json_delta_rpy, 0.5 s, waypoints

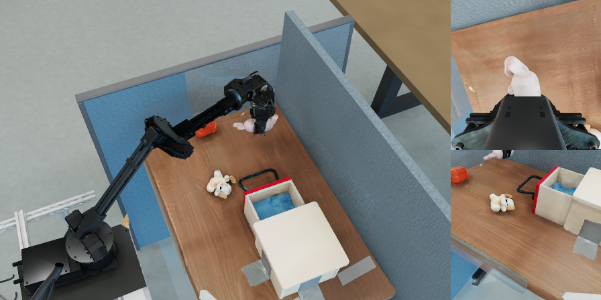R 448 181 78, 6 3 -100, -14 -99 -3, 25. Camera 151 -457 962, 18 55 -82, 95 -32 0

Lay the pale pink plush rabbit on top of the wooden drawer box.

{"arm": {"position": {"x": -16.2, "y": -173.0, "z": 74.1}, "rotation": {"roll": 0.1, "pitch": -1.0, "yaw": 0.0}, "grip": 0.00}}
